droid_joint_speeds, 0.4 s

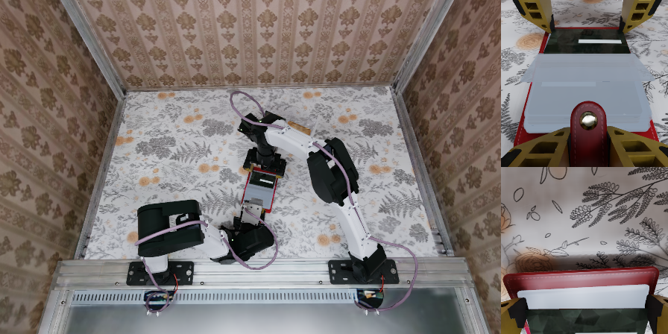R joints 39 132 109 -69 -3 55, 333 -20 31, -6 2 -100, -27 -96 -1, 84. L joints -78 106 30 29 -55 -41, 197 15 19, 88 -22 -42, -24 -97 -1, 21. Camera -166 -1 954, 49 3 -87, 0 -100 -3

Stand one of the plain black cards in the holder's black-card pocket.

[-0.01, 0.00, 0.00, 0.00, 0.01, 0.00, 0.17, 0.00, 0.00, 0.00, 0.00, 0.00, 0.00, 1.00]
